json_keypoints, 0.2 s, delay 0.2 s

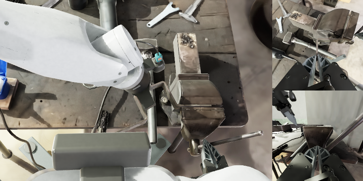R 158 -271 108, 98 15 -14, 15 -99 -1, 0. L 289 -112 155, 16 -39 -91, -92 -39 0, 5. Camera -8 7 847, 39 -13 -91, -5 -99 12
{"right": {"points": [40.9, -289.0, 124.6, 156.7, -260.7, 107.7, 159.8, -280.5, 107.5]}, "left": {"points": [269.2, -65.9, 263.7, 277.2, -117.3, 154.9, 299.8, -107.7, 154.8]}}

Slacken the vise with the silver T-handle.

{"right": {"points": [42.7, -328.8, 54.2, 158.3, -299.8, 37.0, 161.6, -319.6, 37.0]}, "left": {"points": [269.4, -65.9, 263.8, 279.6, -116.4, 155.0, 298.0, -108.7, 154.9]}}
